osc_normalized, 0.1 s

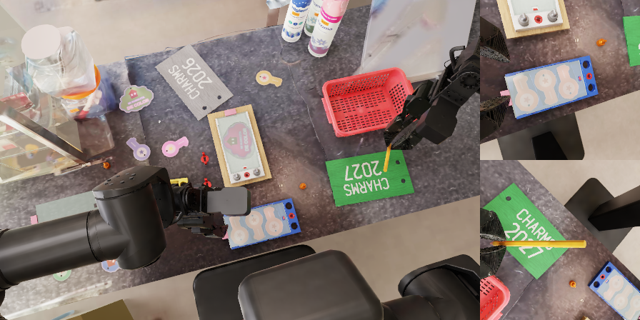R 317 -334 167, -19 24 -95, 74 67 2, 6. L 263 66 101, -8 -35 -93, -97 25 -1, 44. Camera 166 54 931, 25 -6 -97, -25 -97 0

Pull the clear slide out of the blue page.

[-0.058, 0.161, -0.007, 0.118, 0.080, -0.135, 1.00, -0.053, 0.023, -0.096, -0.035, 0.010, 0.116, 0.08]
